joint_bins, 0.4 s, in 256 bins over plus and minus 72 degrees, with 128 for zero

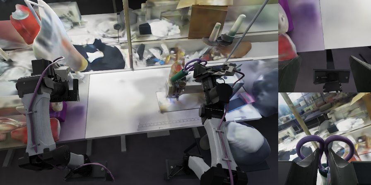R joints -11 63 53 28 -13 29, 391 -301 413, 95 4 30, 17 -90 -41, 17. L joints 12 86 110 -86 6 9, 280 326 306, 48 0 -88, 2 -100 1, 87. Camera -89 -13 901, 56 -1 -83, -2 -100 -1

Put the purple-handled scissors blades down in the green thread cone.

128 128 128 128 129 128 83 128 128 128 128 128 128 255
